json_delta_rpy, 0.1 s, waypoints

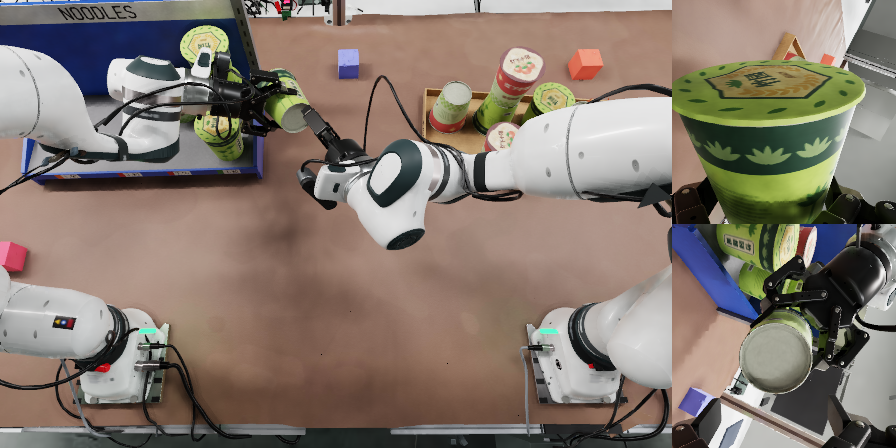R 420 65 284, 85 46 -27, 6 42 91, 90. L 468 121 253, 7 -92 -38, 42 -32 85, 81. Camera -91 13 1034, 35 1 -94, 0 -100 -1

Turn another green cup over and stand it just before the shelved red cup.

{"right": {"position": {"x": 16.5, "y": -58.4, "z": -13.7}, "rotation": {"roll": -0.6, "pitch": 5.7, "yaw": -14.2}}, "left": {"position": {"x": -40.2, "y": 55.9, "z": 6.1}, "rotation": {"roll": 3.4, "pitch": -12.1, "yaw": -4.1}, "grip": 0.46}}
